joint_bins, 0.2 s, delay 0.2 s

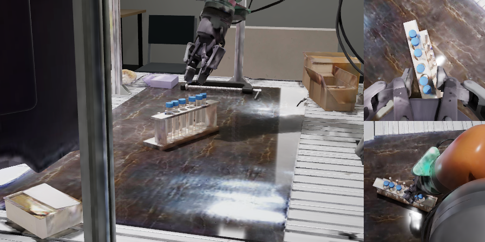R joints -29 18 12 -109 30 47 -84, 517 -27 159, 28 36 -89, 72 -69 -5, 41. Camera 248 1313 434, 21 -94 -28, -98 -22 0

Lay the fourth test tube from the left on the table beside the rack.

124 131 130 129 132 129 117 136
